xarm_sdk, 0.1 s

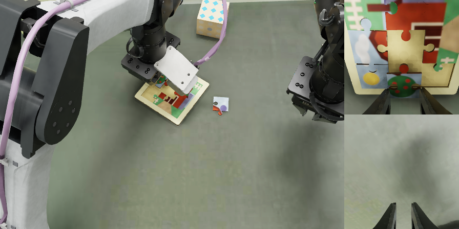R 248 -214 125, 0 1 -100, -48 -88 0, 14. L 375 54 25, 1 2 -100, -84 55 0, 28. Camera -18 -13 718, 40 4 -92, 2 -100 -3
right.set_servo_cartesian([247.7, -214.1, 124.8, -179.8, 0.3, -28.5])
right.set_gripper_position(137)
left.set_servo_cartesian([375.0, 53.7, 24.7, 179.9, 1.0, -123.2])
left.set_gripper_position(264)

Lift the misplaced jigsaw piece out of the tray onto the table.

right.set_gripper_position(130)
left.set_servo_cartesian([374.0, 50.8, 24.8, 179.9, 0.3, -123.7])
left.set_gripper_position(225)
